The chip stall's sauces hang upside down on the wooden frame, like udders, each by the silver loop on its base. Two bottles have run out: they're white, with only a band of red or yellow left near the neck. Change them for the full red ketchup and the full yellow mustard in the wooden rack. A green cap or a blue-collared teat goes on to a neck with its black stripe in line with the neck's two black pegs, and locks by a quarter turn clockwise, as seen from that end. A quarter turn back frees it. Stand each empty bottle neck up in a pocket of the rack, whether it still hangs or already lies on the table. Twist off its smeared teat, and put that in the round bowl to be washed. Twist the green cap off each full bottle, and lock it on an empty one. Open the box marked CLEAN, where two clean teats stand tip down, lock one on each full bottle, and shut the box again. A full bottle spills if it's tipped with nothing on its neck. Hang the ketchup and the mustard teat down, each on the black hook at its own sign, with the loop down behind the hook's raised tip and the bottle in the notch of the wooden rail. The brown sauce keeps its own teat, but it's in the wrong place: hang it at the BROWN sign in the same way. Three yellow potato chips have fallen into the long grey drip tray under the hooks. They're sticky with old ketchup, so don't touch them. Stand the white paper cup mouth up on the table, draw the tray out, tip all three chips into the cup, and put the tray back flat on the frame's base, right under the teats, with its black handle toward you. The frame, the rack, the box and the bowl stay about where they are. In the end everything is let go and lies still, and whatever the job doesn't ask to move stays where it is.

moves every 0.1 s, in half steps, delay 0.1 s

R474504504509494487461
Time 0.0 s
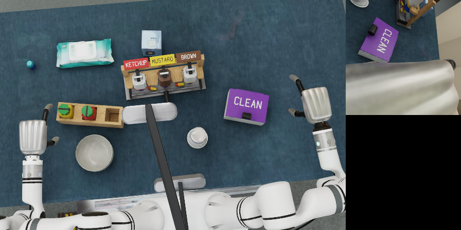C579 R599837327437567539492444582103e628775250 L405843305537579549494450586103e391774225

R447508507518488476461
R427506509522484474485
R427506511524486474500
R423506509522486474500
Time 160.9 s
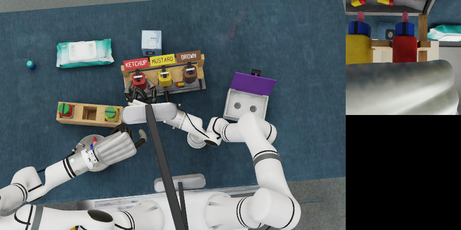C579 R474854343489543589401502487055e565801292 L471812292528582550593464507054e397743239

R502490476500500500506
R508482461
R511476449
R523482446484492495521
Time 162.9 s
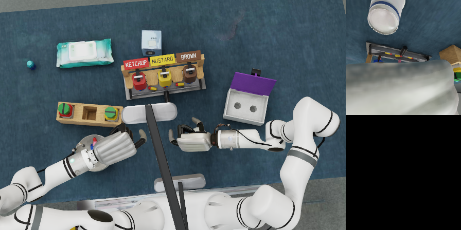C579 R514853303477583551411504454075e596768294 L471812292528582550593464507054e397743239

R536512483492492495500
R538516479486490495500
R540518480489490493500
R530512485492492495500
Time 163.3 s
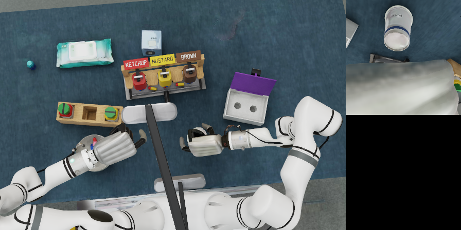C579 R521856299477587543414503448075e596765294 L471812292528582550593464507054e397743239

R525512486492494495500
R515508493496496496500
R510510497494496495500
R510512497490494495500
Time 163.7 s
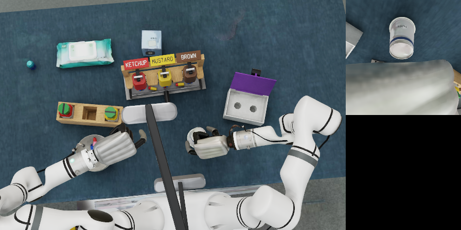C579 R524858297478590538416502446075e594765295 L471812292528582550593464507054e397743239

R511514495490492495500
R511514495492492495500
R511514495492492495500
R510514497490492495500
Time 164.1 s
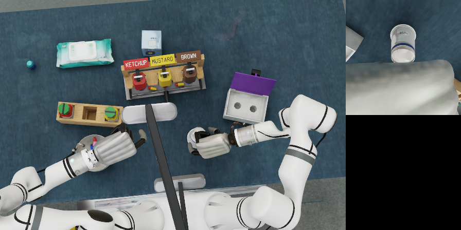C579 R526860296479593530419501441075e592765296 L471812292528582550593464507054e397743239

R506508499494496497500
R502504498e506504499
R500504496
R502504500
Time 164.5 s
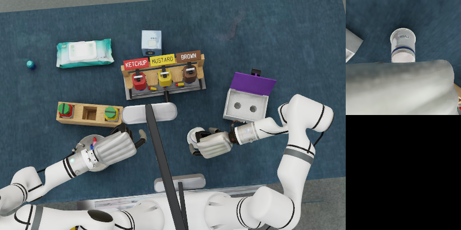C579 R527861296479594528420500440075e591766297 L471812292528582550593464507054e397743239

hold
hold
hold
hold
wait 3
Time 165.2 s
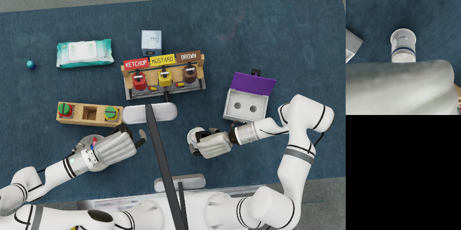C579 R527861296479594528420500440075e591767297 L471812292528582550593464507054e396744240

hold
R497524508 L504508502491498487536
R493546515 L510516505480494476536
R489544513 L511522507476492474518
R489532509 L511522507476492474506
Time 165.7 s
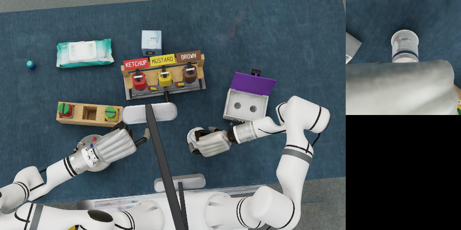C579 R526868298480594528420501440075e590771297 L473814293537583541587454515086e395750241

R493518505 L509526509476492474500
R496510502 L509528509476490472500
R496504500500500500460 L509530509476490472500
R498500500500500500460 L511532509476492474500
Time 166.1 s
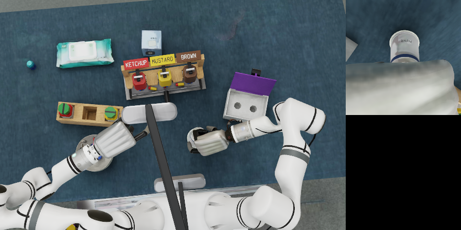C579 R525871299480594528420500440058e589775297 L474820295551581529576441529087e394762244

R498500500500500500483 L509534511476492474500
R498498500500500500487 L509534511476492474500
R498498500500500500487 L509536511476490474500
R498498502500500500487 L511538511476490472500
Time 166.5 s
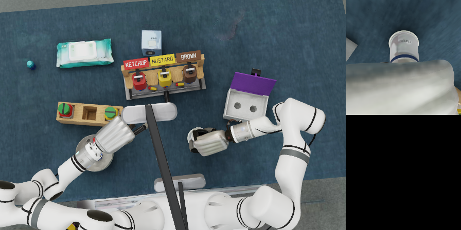C579 R525871299480594527420500440055e589775297 L476828297564574519562435544087e395775246

R498488502 L511540509474492472500
R498476502 L511538511476492474500
R498456502 L509538511476490474500
R500444502 L509540511476490474500
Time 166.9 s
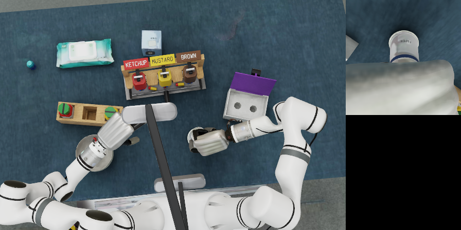C579 R525866298480594527420500440055e590772297 L479836299577563511545434559087e398787246

R496450504511500513490 L511540511476490474500
R492462503520500526490 L511538511476492474500
R484470495519502530490e546538476 L511536511476492474500
R476470496519502530490e538542475 L511534511476490474500
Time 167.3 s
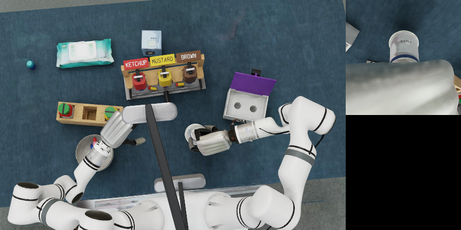C579 R523858299467587537420496440055e595771295 L481844301587548506529438573087e403798245

R470470497519502530490 L513532509476490474500
R466470497519502530490 L513530509476490474500
R460470494519502530490 L513528509476490474500
R458472494517502530490 L513526507476490476500
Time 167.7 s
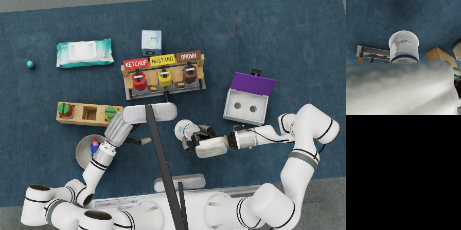C579 R517851298451571550421488439055e599780291 L483850303595531505512448585087e408806244

R474484496510502519490 L508514503485494487500
R478484498509500515490 L502504500496498496500
R476482500512500517490
R474482498512502519490
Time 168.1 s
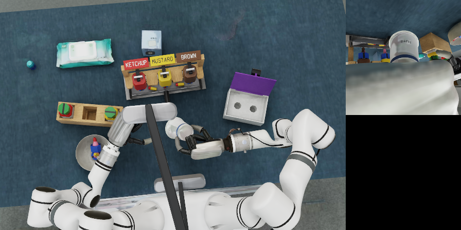C579 R511848298442559556423483439055e599787289 L484852304597526506507453588087e410809243

R482490496507502513490
R486490497505500511490
R488488499507500511490
R488488499507500511490
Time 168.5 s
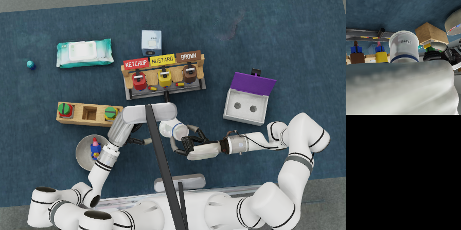C579 R508846298438551560424480438055e597792287 L484851304597525506507453588087e410809243

R488490499507500509490
R488490499507500509490
R488490497505500509490
R490492497505500509490
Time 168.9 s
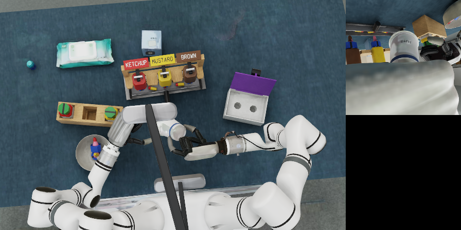C579 R506844297436545562425478437055e596795286 L484851304597525506507453588087e410809243

R496496500
hold
hold
hold
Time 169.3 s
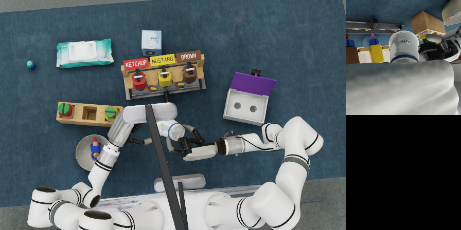C579 R506843297435543562426478437055e595797286 L484851304597525506507453588088e411810243

hold
L516506503
L530510505502502500500
L532508505
L526506504504502500500
L518504504
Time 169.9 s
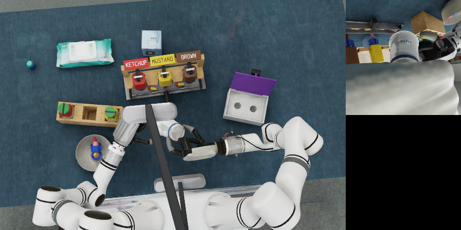C579 R506843297435543562426478437055e595797286 L490853304597525505508452587088e414812243

L514502501
L512502503
L514502503
L514504503
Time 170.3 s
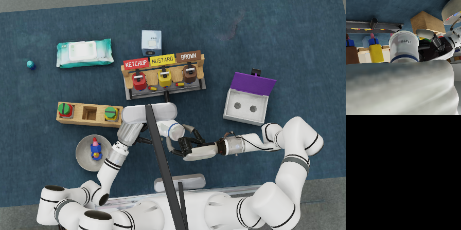C579 R506843297435543562426478437055e595797286 L493854304597525505508451587088e416814244

L510504503
L506502503
L506502503
L504502502500500500460
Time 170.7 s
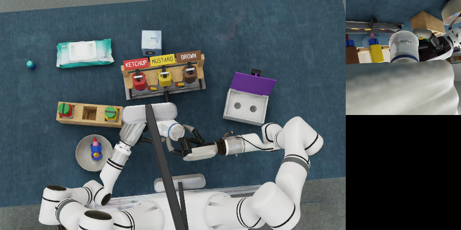C579 R506843297435543562426478437055e595797286 L494854304597525505508451587088e417814244

L502502502500500500460
L500500502500500500484
L500500502500500500485
L500500502500500500485
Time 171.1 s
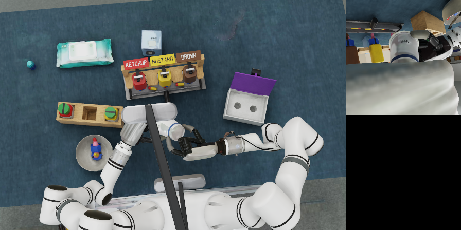C579 R506843298435543563425478437055e595797286 L494854304597525505508451587069e417815244

L500500502500500500485
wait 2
R500500498498500500530
R500500498498500500530
R509494491500500498518
R517490486500500498506
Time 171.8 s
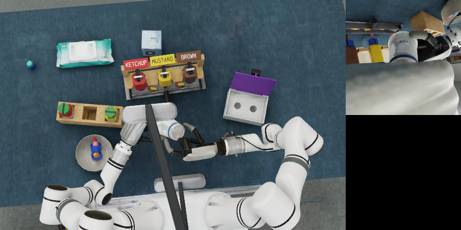C579 R506842297434543562426478437074e596796285 L494854305597525505508451587069e417815244

R531484473
R539478463
R528486480487510493481 L493502491511500511490
R512496501475518486481 L488504483522500522490
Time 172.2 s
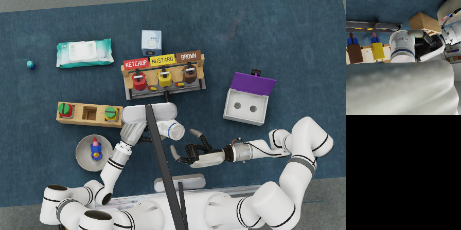C579 R512839291436546562424476439071e602791284 L494855304596528506510449585069e417814244

R510500519471520483490 L484502478526502526490
R514502525472520481500 L482502478526502526490
R521502534472520481500 L480502476526502526490
R527502537471520483500 L480502474526502526490
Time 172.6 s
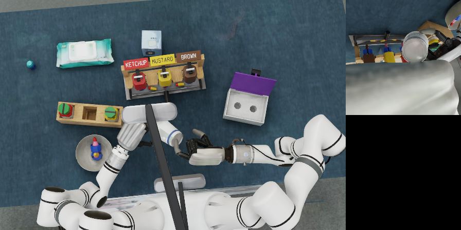C579 R514839295451566557414475456060e607781284 L491855300589545512522436574069e415813242

R534502545471520483500e520440496 L480502474526502526490
R538502550471518483500 L480502474526502526490
R545498558475520484500 L480500474526502524490
R547498558475518484500 L480500474526502524490
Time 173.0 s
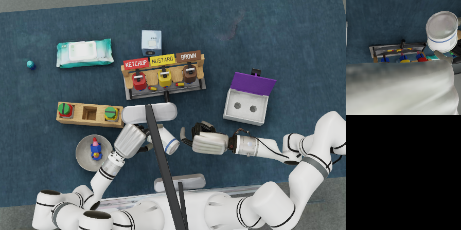C579 R522839305467582547406477474060e610769284 L487856295579558521536429561069e412812240

R531498539485512489500 L488500483515502515490
R533498539487510489500 L488500483513502513490
R542502544479512488500 L484502480518502520490
R542498548485512489500 L486502481514502517490
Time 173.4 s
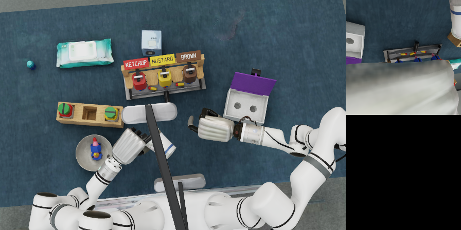C579 R529839313477591536403481486060e609758285 L484856292570565528547427551069e410810239

R544500546485512489500 L488500483515502515490
R550502551481514488500 L488500481518502518490
R549500555485512487500 L488500481517502516490
R547498552487510489500e492468495 L486500481515502515490
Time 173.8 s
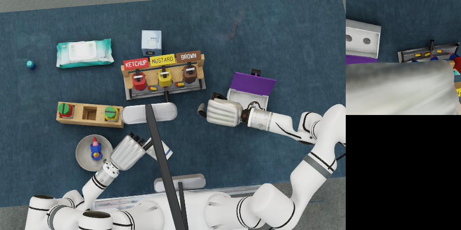C579 R538840322487596525401487497060e606750285 L482856289563569536556428542069e408809237

R551500553485512489500e492472495 L486502483516500518490
R553500555485512487500 L486500481516500518490
R553500555483510486500 L488500481516502518490
R555500555483510488500 L488500481516502518490
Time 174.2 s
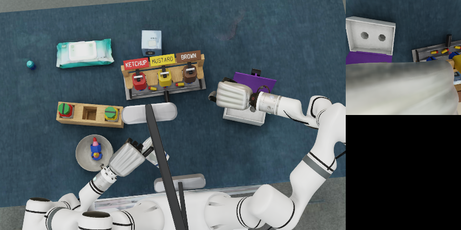C579 R548840332496599511400495507060e603745285 L479857286553572545565432532069e407807235

R553500557485512489500 L488500481516502518490
R551502553483512488500 L488502481516502518490
R551504553483510488500 L488502481518502518490
R548504551485508489500 L489502483516502518490
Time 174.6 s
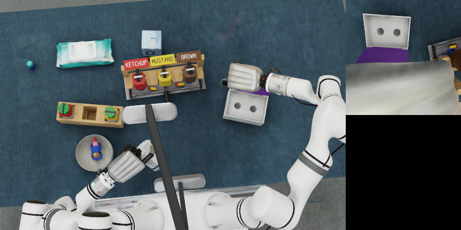C579 R560841342503600496401504516060e599745289 L477857282544572554574437523069e405805233

R546508548481510486500 L488504483518502520490
R548510551477512486500 L486504481520502522490
R533506537485506489500 L489504483513502515490
R526512524483508488500 L489504483514502517490
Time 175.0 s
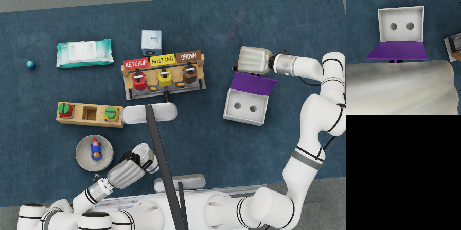C579 R569843351511598481404515523060e594751293 L474857280535570563582445515069e404804231

R528516523475514488500 L488506481524502524490
R520510520487506491500 L486508479526502526490
R505506507 L486508481524502526490
L488508483524502526490
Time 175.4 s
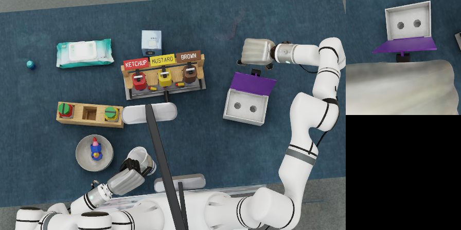C579 R572845354514594470406523526060e591758296 L472859276523562575591460505069e402803228

L489508483524502526490
L491510485524502526490
L491512487524502526490
L493512489526502526490
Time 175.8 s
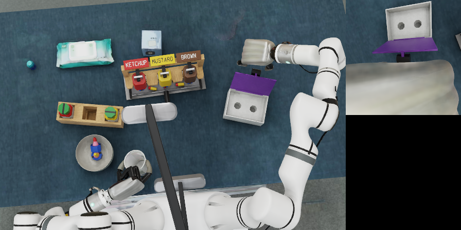C579 R572845354514594470406523526060e591758296 L470860274513551585598478498069e402802226

L493514491526502526490
L497516494524502526490
L500516496524500526490
L500522496513500513490
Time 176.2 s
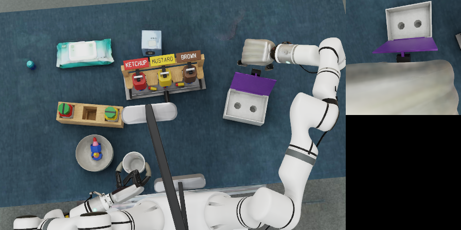C579 R572845354514594470406523526060e591758296 L469863273505535594600499495069e403803223

L502526496
L502520498
L502514498
L502514498
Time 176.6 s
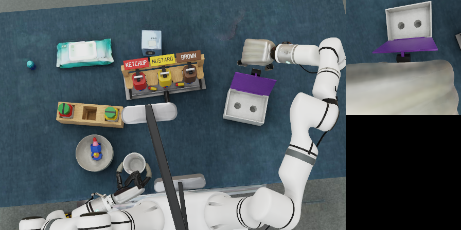C579 R572845354514594470406523526060e591758296 L468868273505534594600500495069e405806223

L502510498
L502510498e507508509
L502512498
L502510498
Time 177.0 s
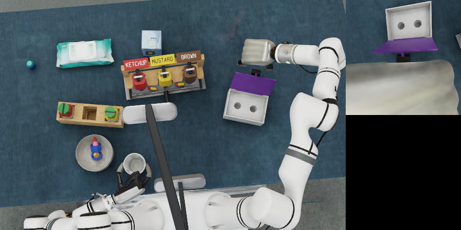C579 R572845354514594470406523526060e591758296 L469871273505534594600500495069e407809223

L502504498
hold
hold
hold
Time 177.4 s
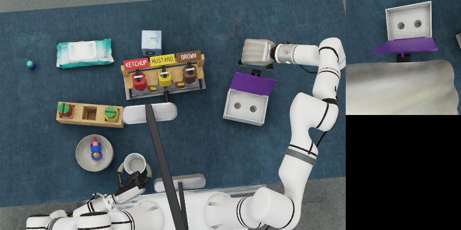C579 R572845354514594470406523526060e591758296 L469871273505534594600500495069e408810224

R503522492 L500500498498500500529
R505544486 L500500498498500500529
R506544482 L497496486500500502518
R503532488 L498492474500500502505
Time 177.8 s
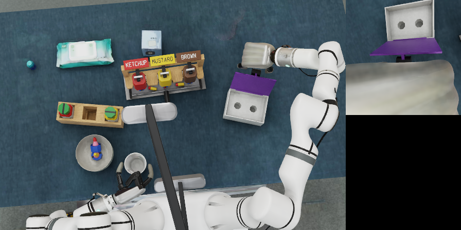C579 R574851352515594470406523526060e592760296 L469871272505534594600500495087e407809223

R501518494 L496486455
R501512494 L495482443
R498504498500500500460 L506468478488494501460
R498502500500500500460 L520454524478488502460
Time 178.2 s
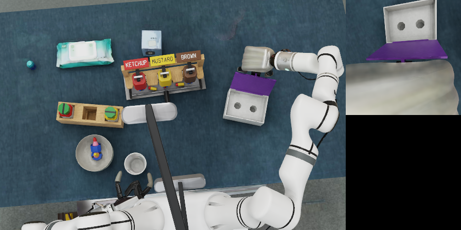C579 R574854351515594470406523526034e593762296 L470866264504538592600499496070e404804220

R498500502500500500484 L521468554480488504477
R500500500498500500489 L522486562486492503500
R500500500498500500489 L524496566486494503500
R500500500500500500489 L514496539492498503500
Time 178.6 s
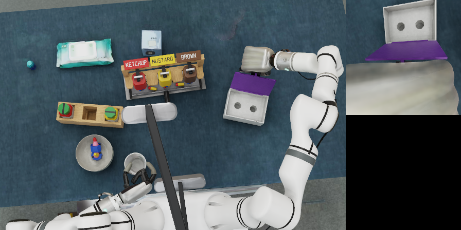C579 R574854351514594469406523526031e592762296 L475862276497550587600501503047e399796223

L514500539494498501500
L519504554490496501500
L528498571488494499500
L516500542494498499500
